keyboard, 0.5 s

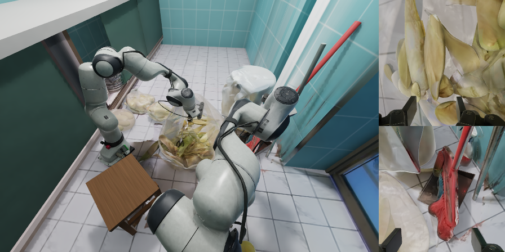R 371 581 524, 23 88 42, 85 2 -52, 88. L 21 831 846, 10 93 37, -21 38 -90, 54. Camera 983, 0 74 67, 100 0 0

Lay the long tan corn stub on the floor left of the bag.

L> d1 f8 w2 e1 x1
